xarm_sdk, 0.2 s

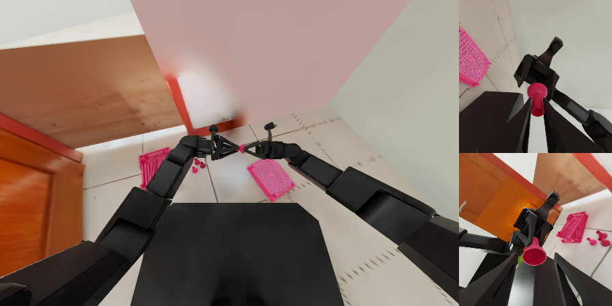R 480 -39 351, 1 100 5, 55 4 -83, 57. L 479 1 356, -1 -100 -9, 0 -9 100, 18. Base. Camera 220 25 769, 50 0 -87, 0 -100 0
right.set_servo_cartesian([479.7, -39.2, 350.8, -86.4, -33.4, -2.4])
right.set_gripper_position(485)
left.set_servo_cartesian([478.8, 1.4, 355.6, 94.9, -0.1, -0.4])
left.set_gripper_position(150)
base.move(0.0, 0.0, 0.0)

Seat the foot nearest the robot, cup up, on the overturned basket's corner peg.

right.set_servo_cartesian([479.8, -38.4, 350.7, -86.4, -33.4, -2.4])
right.set_gripper_position(497)
left.set_servo_cartesian([478.8, 1.5, 355.7, 94.9, -0.1, -0.4])
left.set_gripper_position(0)
